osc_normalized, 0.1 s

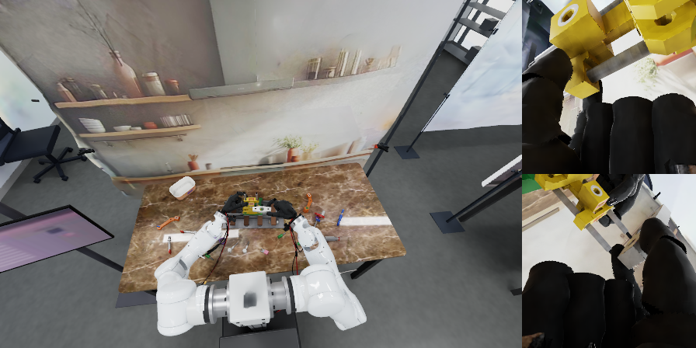R 415 -104 290, 10 99 -1, -99 10 0, 21, tips 11 -125 206, 17 -157 189, -24 -127 100, -12 -128 91, 9 -120 81. L 524 6 224, -9 -96 25, 100 -10 -1, 26, tips -23 125 203, -13 154 193, -28 125 101, -16 123 93, 2 118 87. Camera -116 -40 1262, 62 -4 -79, -9 -100 -2

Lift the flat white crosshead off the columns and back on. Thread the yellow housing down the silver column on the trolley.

[0.000, 0.000, 0.000, 0.000, 0.000, 0.000, 1.00, 0.000, 0.000, 0.000, 0.000, 0.000, 0.000, 0.000, 0.000, 0.000, 0.000, 0.000, 0.000, 0.000, 0.000, 0.000, 0.000, 0.000, 0.000, 0.000, 0.000, 0.000, 0.41, -0.006, -0.005, 0.002, 0.000, 0.000, 0.000, 0.000, 0.000, 0.000, 0.000, 0.000, 0.000, 0.000, 0.000, 0.000]
